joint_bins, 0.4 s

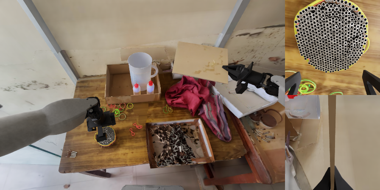R joints -49 -69 75 84 34 39 -33, 634 -313 301, 50 87 0, 0 0 100, 4. L joints 55 64 -91 -107 -38 -22 62, 436 277 73, 0 1 -100, -27 96 1, 89. Torso joints -217. Base. Head 0 57. Camera 161 60 783, 55 2 -83, 1 -100 -2

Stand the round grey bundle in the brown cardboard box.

128 128 128 128 128 128 128 0 113 121 130 136 116 131 120 255 128 128 128 128 128 128
